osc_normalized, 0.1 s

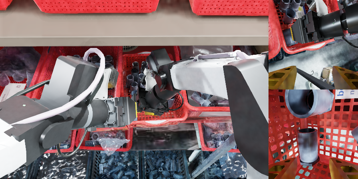R 366 -32 60, 8 42 -90, 4 -91 -42, 39. L 286 22 203, 45 -54 -72, -22 -84 49, 46. Camera 52 -5 617, 58 -1 -81, -1 -100 0

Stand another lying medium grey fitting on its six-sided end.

[0.003, 0.008, -0.008, 0.016, 0.000, 0.032, 0.18, 0.000, 0.000, 0.000, 0.000, 0.000, 0.000, 0.00]
